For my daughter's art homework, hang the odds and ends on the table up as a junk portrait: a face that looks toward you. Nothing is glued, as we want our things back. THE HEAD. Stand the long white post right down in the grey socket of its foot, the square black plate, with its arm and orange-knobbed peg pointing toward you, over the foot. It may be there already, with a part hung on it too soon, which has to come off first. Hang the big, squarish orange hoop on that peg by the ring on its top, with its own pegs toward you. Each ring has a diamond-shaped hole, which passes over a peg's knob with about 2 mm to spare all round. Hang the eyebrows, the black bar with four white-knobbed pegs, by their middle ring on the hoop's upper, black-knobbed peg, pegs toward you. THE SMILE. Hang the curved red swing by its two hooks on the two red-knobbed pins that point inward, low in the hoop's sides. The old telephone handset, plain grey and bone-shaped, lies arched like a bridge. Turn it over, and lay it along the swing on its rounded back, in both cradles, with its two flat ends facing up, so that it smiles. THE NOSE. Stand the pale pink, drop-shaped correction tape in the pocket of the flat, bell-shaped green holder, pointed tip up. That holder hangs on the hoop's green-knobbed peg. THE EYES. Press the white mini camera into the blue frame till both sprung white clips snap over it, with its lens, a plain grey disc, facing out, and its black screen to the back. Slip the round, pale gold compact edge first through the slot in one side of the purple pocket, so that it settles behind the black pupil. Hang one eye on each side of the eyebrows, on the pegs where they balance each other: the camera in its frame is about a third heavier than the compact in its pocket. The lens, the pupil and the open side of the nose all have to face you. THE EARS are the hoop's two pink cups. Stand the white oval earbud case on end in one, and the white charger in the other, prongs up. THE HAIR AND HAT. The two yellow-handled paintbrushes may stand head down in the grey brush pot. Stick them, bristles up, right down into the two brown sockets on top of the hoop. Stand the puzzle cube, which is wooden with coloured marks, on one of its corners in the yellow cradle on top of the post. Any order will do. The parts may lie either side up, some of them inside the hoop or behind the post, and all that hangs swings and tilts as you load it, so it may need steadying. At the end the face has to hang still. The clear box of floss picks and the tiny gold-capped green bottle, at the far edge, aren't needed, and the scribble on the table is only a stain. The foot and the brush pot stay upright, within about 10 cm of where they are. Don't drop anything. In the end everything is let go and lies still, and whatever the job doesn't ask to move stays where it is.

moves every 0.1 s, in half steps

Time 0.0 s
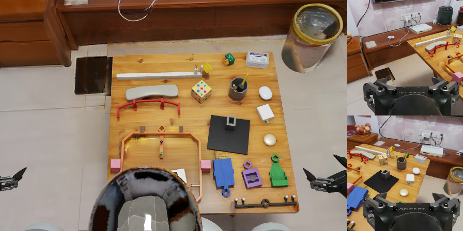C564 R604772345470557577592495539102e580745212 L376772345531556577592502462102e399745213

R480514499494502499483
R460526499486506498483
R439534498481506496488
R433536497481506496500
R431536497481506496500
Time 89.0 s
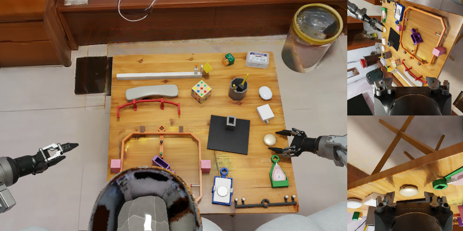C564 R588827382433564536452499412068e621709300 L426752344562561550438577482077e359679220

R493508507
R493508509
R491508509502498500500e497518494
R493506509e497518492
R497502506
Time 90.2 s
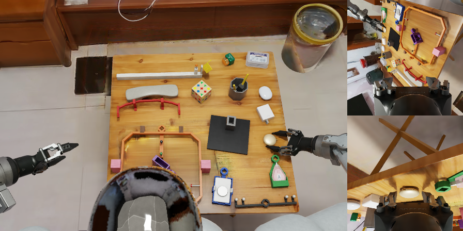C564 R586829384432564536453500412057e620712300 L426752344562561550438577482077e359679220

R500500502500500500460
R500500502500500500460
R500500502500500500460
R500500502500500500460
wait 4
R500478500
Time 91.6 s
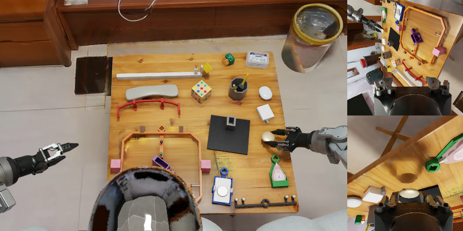C564 R580821382439571534443491418046e625702294 L426752344562561550438577482077e359679220

R425482480474522499490e511484474
R427484479473522497490e507490479
R425482482473520497490
R425484480471520498490
R428480487473520497490
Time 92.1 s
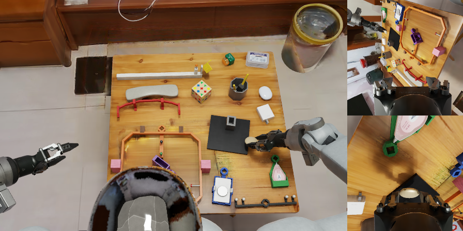C564 R565819377449582526426474438046e626700292 L426752344562561550438577482077e359679220

R425482486473520497490
R425484486473520497490
R425484484473520497490
R425484486473520495490
R427484485473520495490
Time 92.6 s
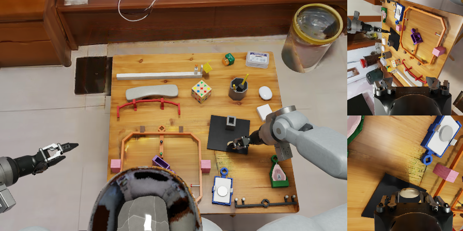C564 R548817372457590513414464465046e623702299 L426752344562561550438577482077e359679220

R427484485473518497490
R431486485473520495490
R432488487473520495490
R429486485473518495490e462488567
R436488488473520493490e457480572
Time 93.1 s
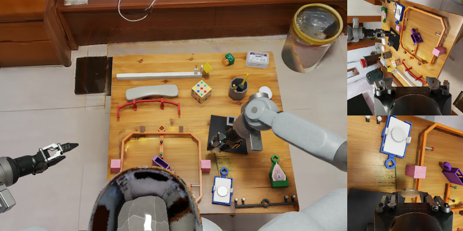C564 R530814367462592496408461494046e615704313 L426752344562561550438577482077e359679220

R442488491473520491490
R442492489473522493490
R440492490473522493490
R440492488473520493490
R438490490473520493490
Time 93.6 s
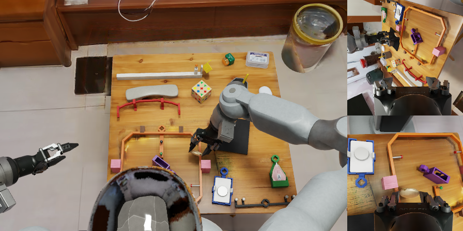C564 R514811362464591478408469522046e602703328 L426752344562561550438577482077e359679220

R440492490471522494490
R440492492473522493490
R442492491473522491490
R442492489471520494490
R465498496483512496490e471522512
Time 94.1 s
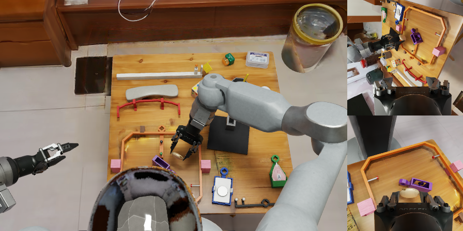C564 R498809359463585462413483545046e589706337 L426752344562561550438577482077e359679220

R471500496487512496490e477524507
R464496491481514496490
R461494491481512496490
R479500497492508497490
R486500498494506497490
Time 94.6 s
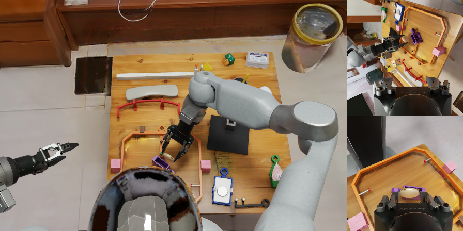C564 R491808357462581455417492555046e583710340 L426752344562561550438577482077e359679220

R483498494490508497490
R479498495490508499490
R485500496492506499490
R490500497494504499490e485492510
R490500497496504499490e485488510
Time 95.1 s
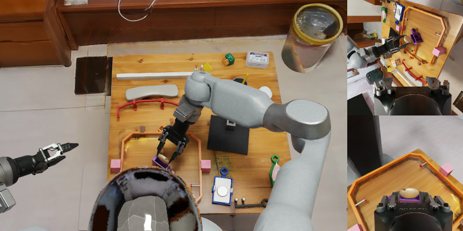C564 R487808356460578451420497560046e579711341 L426752344562561550438577482077e359679220

R494500501496504497490
R490498499496504497490
R492498499496504499490
R496498499
hold
